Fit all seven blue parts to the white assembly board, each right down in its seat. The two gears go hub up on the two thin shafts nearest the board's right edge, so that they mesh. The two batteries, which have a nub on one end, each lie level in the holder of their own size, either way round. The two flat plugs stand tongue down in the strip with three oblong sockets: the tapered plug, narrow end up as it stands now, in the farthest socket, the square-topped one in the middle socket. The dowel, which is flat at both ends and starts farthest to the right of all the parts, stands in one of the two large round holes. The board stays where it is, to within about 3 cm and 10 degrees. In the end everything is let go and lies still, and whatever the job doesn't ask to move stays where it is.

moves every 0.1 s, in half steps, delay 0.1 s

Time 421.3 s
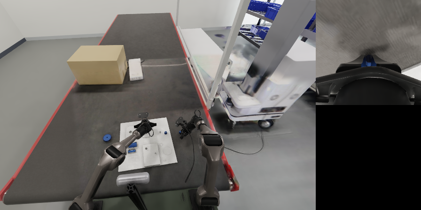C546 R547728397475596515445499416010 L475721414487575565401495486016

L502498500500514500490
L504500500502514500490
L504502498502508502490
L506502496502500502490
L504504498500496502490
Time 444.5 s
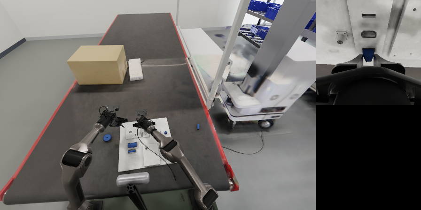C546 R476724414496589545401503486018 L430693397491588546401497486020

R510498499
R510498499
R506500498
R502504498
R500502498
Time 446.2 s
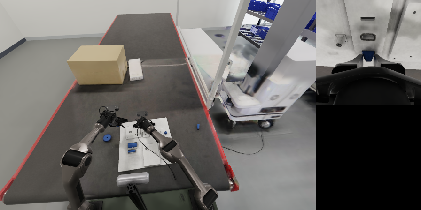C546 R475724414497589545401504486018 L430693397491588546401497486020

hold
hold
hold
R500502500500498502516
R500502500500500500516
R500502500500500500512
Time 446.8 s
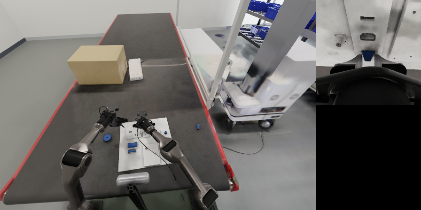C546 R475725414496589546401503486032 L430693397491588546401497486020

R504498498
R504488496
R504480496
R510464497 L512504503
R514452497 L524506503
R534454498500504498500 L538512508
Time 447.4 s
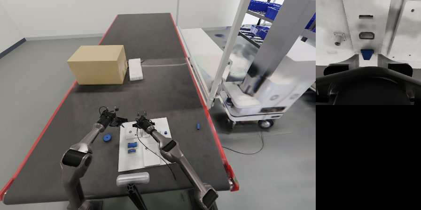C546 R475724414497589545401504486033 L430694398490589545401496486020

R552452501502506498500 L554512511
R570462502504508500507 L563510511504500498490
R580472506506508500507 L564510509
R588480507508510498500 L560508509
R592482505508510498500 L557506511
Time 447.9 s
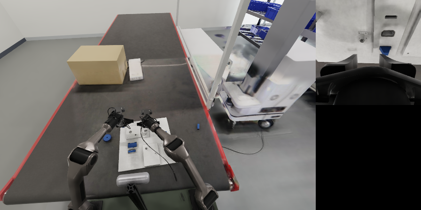C546 R486719413499589545401504489040 L440698399490588546401496486020

R572482506508508498500 L542502508
R572484504508508500500 L538500504
R578486502506510498500 L536500504
R586488503506510498500 L538500504
R592490503506510498500 L538500502
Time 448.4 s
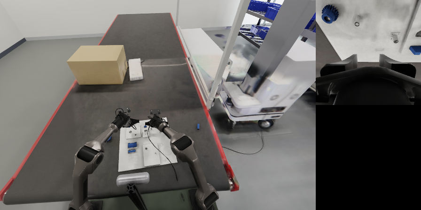C546 R503718413503588548400505496040 L449701401491588547401497486020

R594490503506510498500 L538500502
R594492501506510496500 L536498502
R570494502504508496500 L528496501
R568496500504508498500 L526494499
R576498498504508498500 L530494502502498500490
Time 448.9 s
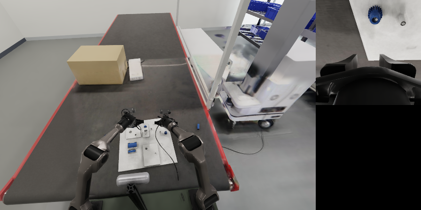C546 R519716413506586551400506502040 L456704402491588546401497487020

R588498499504510496500 L534496502
R572498500502508496500 L526494499
R572500500502508496500 L526492499
R576502498502508498500 L526492501
R588502497502510498500 L530492502
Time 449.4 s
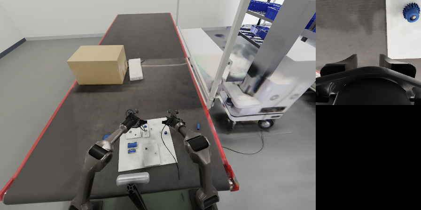C546 R534715412510584553401507508040 L462706403491588547401497486020

R570502498502508498500 L524490499
R570502498502508496500 L522488497
R576504496502508496500 L522488499
R588504495502508496500 L526488501504498500490
R570506496500508498500 L520486499
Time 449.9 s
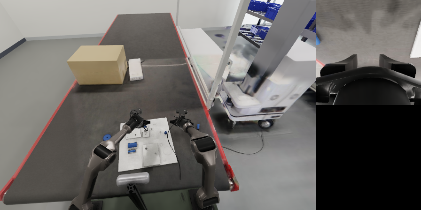C546 R550714412514583554401508514040 L467709404491588547401497487020

R570506496500508498500 L518486499
R574506496502506496500 L518484499
R586506495502508496500 L522484499
R568506496500506496500 L518484499
R560508497500506498500 L516484497
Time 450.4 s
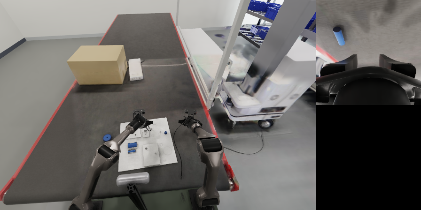C546 R566714412518581555402508520040 L471710405491588547401497487020

R554510497 L514484499
R554512497500504498500 L512482499
R548512495 L510480499
R538512496498504498500 L508480496
R530510498498504498500 L508478496
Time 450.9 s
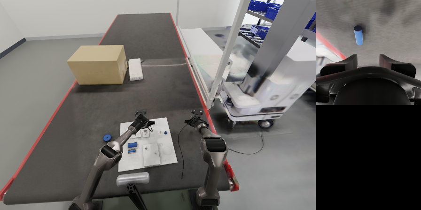C546 R575715411520580556403508523040 L474712405491588547401497487020

R522510497 L506476496
R518514497 L506480496
R518518499 L506482496
R518522497498502500500 L506484498
R516526497 L508486498
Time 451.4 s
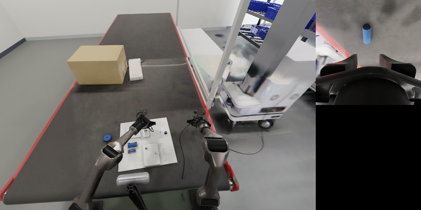C546 R579714412521579557403509523040 L475713405491588547401497487020

R512528495 L506484498
R508526494 L504478498
R506524494 L502474498
R504524496 L500472498
R504524496 L500472498
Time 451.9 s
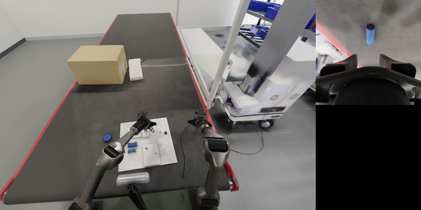C546 R580715412522579557403510523040 L476715405491588546401497487020

R504522496 L500472498
R504522496 L500474496
R502518496 L500476498
R502510498 L500482500
R500504498 L500490500
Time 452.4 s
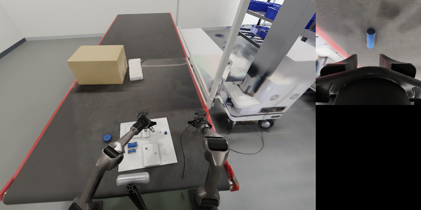C546 R581717411522580556403510524040 L476712405490587548401497486020

hold
hold
hold
R500514498 L502514500
R502528498 L504528498
R502526500 L504526498
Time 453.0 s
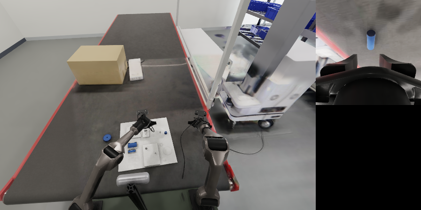C546 R581719411522580555404509525040 L476712405490587548401496485020

R500526500 L506532500
R502522502 L504532500
R502522500 L504534500
R502516500 L502530500
R504514498 L502520500
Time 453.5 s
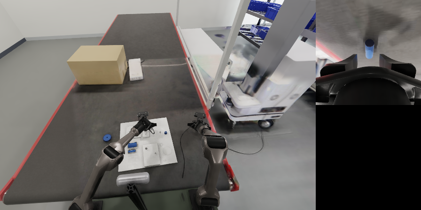C546 R581724411521580556403508524040 L476716404490587548401497485020

R504514498500502498500 L502516500
R506516496 L500516500
R506518496 L500516500
R506516496 L500514500
R508510496 L500512500
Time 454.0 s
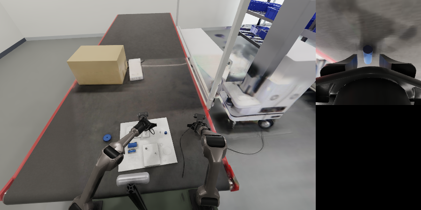C546 R580728411520580557403508524040 L476717405490587548401497486020

R508504496 L500510500
R510500497498504496500 L498506500
R512500497498504496500
R512500497498504496500
R510498497498504496500
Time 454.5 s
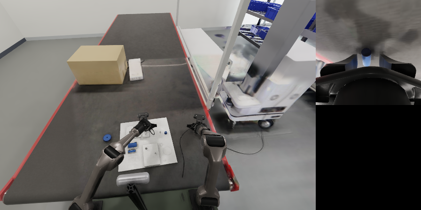C546 R580728411520580557403507524040 L476718404490587548401497486020

R510498497498504496500
R508498498
R508498498
R506498498
R504498500
hold
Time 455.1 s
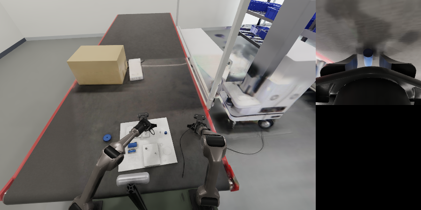C546 R581728411521580556403508525040 L476718404490587548401497486020

hold
hold
hold
R498498500500500500460 L500504498
R498498500500500500460 L498508498
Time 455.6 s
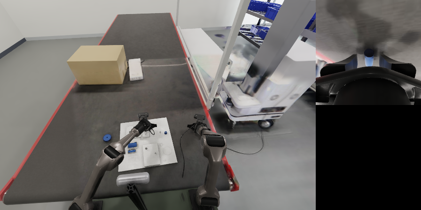C546 R581728411522580556404509525024 L476719404490587548401497486020

R498498502500500500477 L498510498
R498498502500498500486 L498506500
R498498502500498500486 L500504498
R498500502500498500486 L500504498
L500502498
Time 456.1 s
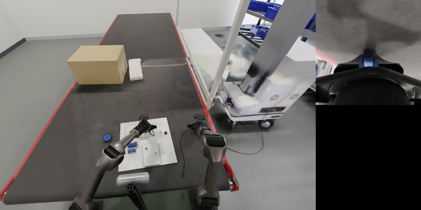C546 R581728411522580555403509525015 L476722404490587547401496487020

L500500498
L500502498
L500506500
L500506500
L502504500
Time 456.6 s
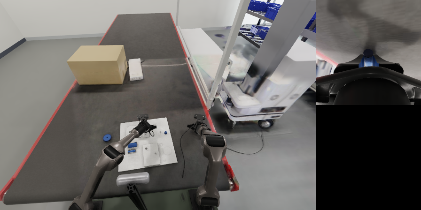C546 R581728411522580555403509524015 L476722404490587548401497486020

L502504502
L502502504
L502502504
hold
hold
hold
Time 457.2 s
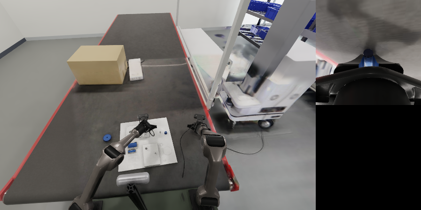C546 R581728411522580555403509524015 L476722405490587549401497486020

hold
hold
hold
hold
R500496498 L500500500500500500516
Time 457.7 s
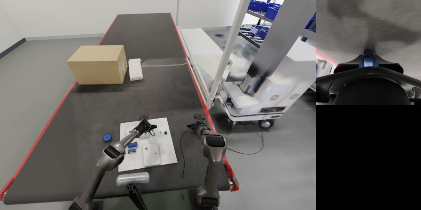C546 R581728411522580555403509524015 L476722405490587548401496486020

R500494500 L500500500500500500516
R500486500 L500500500500500500512
R500476500
R500458500 L500488500
R500442500 L500480500
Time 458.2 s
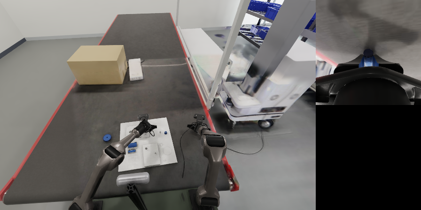C546 R581727411521581554403509524015 L476722405490587548401496486034

R478440493500508506490 L496464498
R457446486495514514490 L490452495
R433462476491520522490 L470454492502494500540
R415474472489522527490 L452460491504490498540
R433482476493516522490 L454474494504490498536
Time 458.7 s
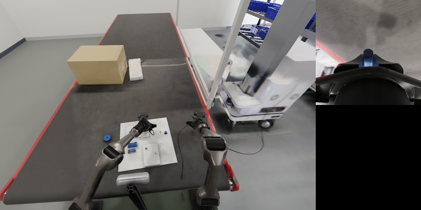C546 R574719406521587545407503536015 L474717403489587547401496485069

R433486476491518522490 L444488495504488498516
R427486476491520524490 L436494493506488500506
R439486481493518522490 L444494493506490500500
R433486478493520524490 L436494495506488500500
R427488474491522524490 L428494492506486500500
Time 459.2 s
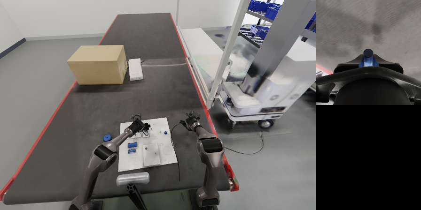C546 R560718400514593535413495548015 L463716401486587548403496478085

R441490479493520520490 L438496493506488500500
R437490477493520522490 L432498490506486500500
R429490474491522524490 L425498488506486500500
R441490479493520520490 L433500488504488500500
R435490475491522522490 L426502490504486500500
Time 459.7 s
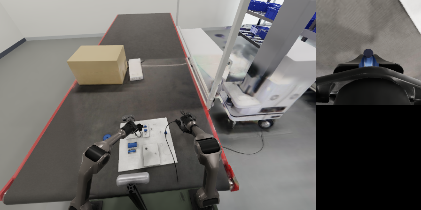C546 R547716395505597525423487563015 L449715398481585549405497469085

R427492470489524525490 L421504486504484502500
R439494475491520522490 L435504489504488502500
R435494473489522521490 L433504488502488502500
R427494470487526523490 L429506486502486502500
R439494475489522519490 L441508487502488502500
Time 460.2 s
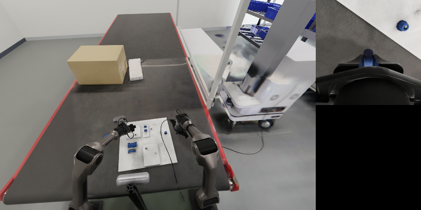C546 R534715390494598517436483575015 L436715396477584549408498460085

R435498471487522521490 L439510487502488502500
R430500466485524525490 L435510485502488502500
R441500473487522521490 L447510485500490502500
R434500468485522521490 L445510487500490502500
R426500466483524525490 L441512485500490502500
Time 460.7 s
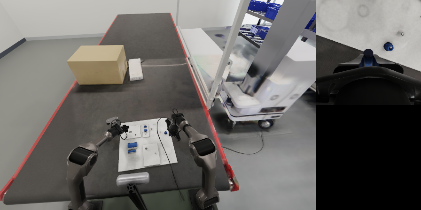C546 R522713384483598511450481585015 L424715394473583549412499453085

R437504471485522521490 L453512485500492502500
R434504466485524523490 L451512485500490502500
R426504464483526525490 L449514485498490502500
R438506469485522521490 L459514488498492502500
R432506464483524523490 L457514488498492502500
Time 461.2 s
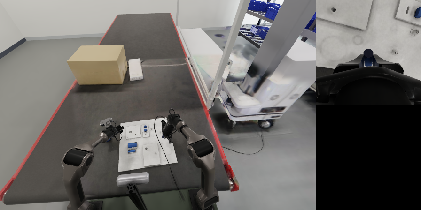C546 R508712379470595507467483593015 L415715392470582549414500449085

R426506462481526527490 L455516486498490502500
R438506469485522523490 L463516486498492502500
R432504466483524525490 L465518486498492502500
R426502466483528527490 L465518486498494502500
R435500471485524523490 L469518486496494502500
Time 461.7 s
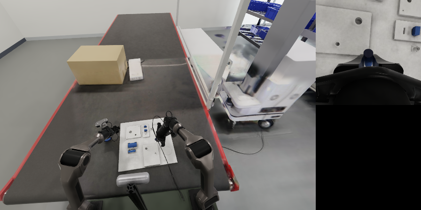C546 R496712373458591503482489598015 L409715391468581549417501445085

R437502471485524521490 L475520489496494502500
R441504473485522521490 L479522489496494502500
R445506473487522521490 L481522489496496502500
R451506477487520519490 L483524489496496504500
R465504484489516513490 L485522489496498504500
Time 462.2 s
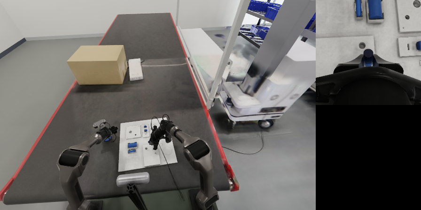C546 R486712369448585502495494600015 L406716391467581549418501443085

R473508487491512512490 L487522489494496502500
R479514489491510510490 L491522489494498502500
R481518489491510510490 L491524487494498502500
R481520489494510508490 L493524488494498502500
R481522487494508508490 L493524488494498502500
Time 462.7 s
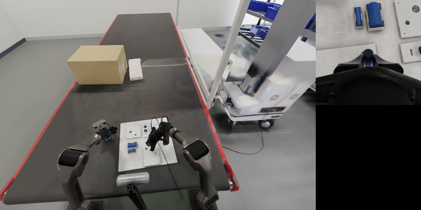C546 R482713368444583504500496600015 L405717391467580550418502443085

R481524487492508508490 L491524489494496502500
R483520489492508508490 L491524489494496502500
R486516491494506506490 L491524489494496504500
R490514491494504504490 L491524489492498504500
R492512492494504504490 L491524487492498504500
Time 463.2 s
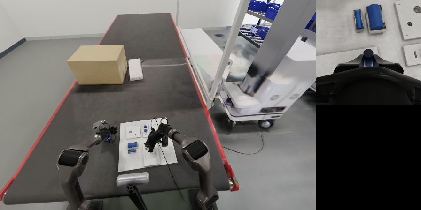C546 R480715367443582504502497600015 L405716391467580550418502443085

R494512492494504504490 L491524487492498504500
R494510492494504504490 L493522490494498502500
R494510492494504504490 L494516492
R494508496496504502490 L496508494
R496506496 L498502498
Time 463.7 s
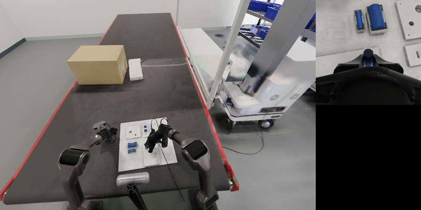C546 R480716366442581503504499600015 L405719390467581548418500443085

hold
hold
hold
hold
L498508500
R500500500 L498516500
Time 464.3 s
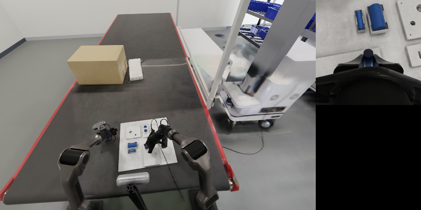C546 R480716366442581503504499600015 L404719390466581548418500443085

R498502500 L498520500
L500514500
L502512500
R500502498 L502514500
R500502498 L502518500
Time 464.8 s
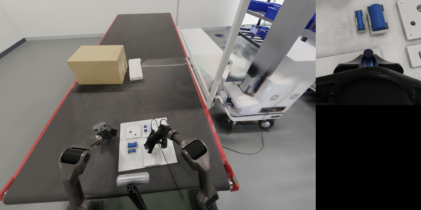C546 R479716366442581503504499600015 L404723389466581548418499442085

R500502500 L500516500
L500510500
L500504498
hold
hold
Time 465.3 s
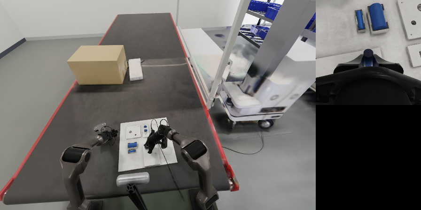C546 R479717366442581503504499600015 L404725390467581548418500443085

hold
hold
R500504500 L502500500498498500460
R500506500 L500498500498498500460
R500510500 L500498500500498500460
R500512498 L498498502500498500460
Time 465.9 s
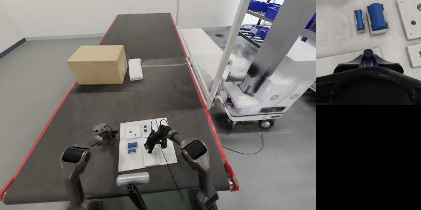C546 R479717366442581503505499600015 L404725389467581547418500443060

R498512498 L498498502500498500460
R498510498 L498498502500498502460
R496512496
R496512496
R500514494498498506490
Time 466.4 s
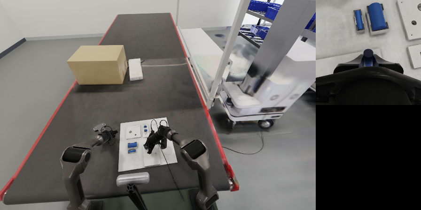C546 R478718366441581504505499600015 L404725389466581547419499442060

R504514492495498512490
R507516490493496518490
R507514486493496522490
R505508484495496526490
R503506480493494528490
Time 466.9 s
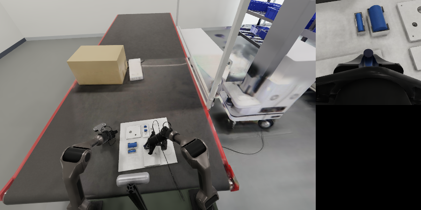C546 R479720366432573503505500600015 L404725389466581547419499442060

R501504478493492528490
R499498476491492528490
R495494474491492528490
R493492472491490526490
R491492472493490522490
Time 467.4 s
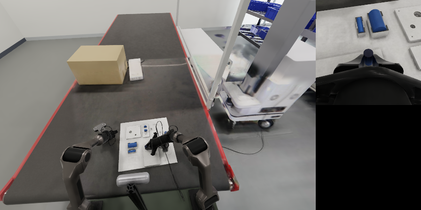C546 R479721366422563503506501600015 L404725389466581547419499442060

R489492471493490520490
R491494478493492514490
R495496482494494508490
R497498488496494504490
R498500492498496502490
